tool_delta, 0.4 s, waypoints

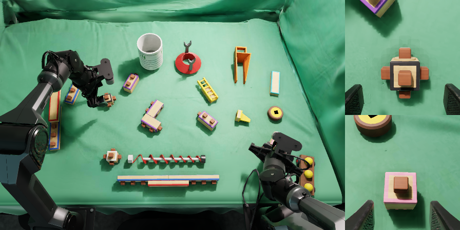R 344 808 217, 37 71 60, 87 -4 -50, 47. L -232 785 402, 24 97 8, 30 0 -95, 72. Camera 851, 1 92 38, 100 -1 0

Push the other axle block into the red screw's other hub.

R500500500500500500501 L499501548500500500499
